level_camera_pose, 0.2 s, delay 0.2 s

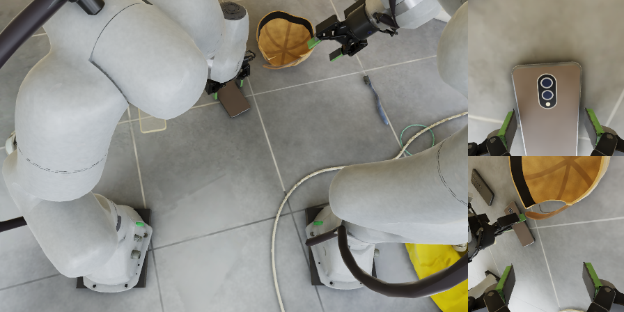R 268 737 591, -57 82 -1, 82 57 0, 87. L 10 912 571, -2 100 2, 86 1 50, 87. Camera 920, 3 94 35, 100 -4 0
R567684398443582499582557500087 L503728393498600502586501550087

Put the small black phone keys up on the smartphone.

R567684398443582499582557500088 L502722393498600501586501550088
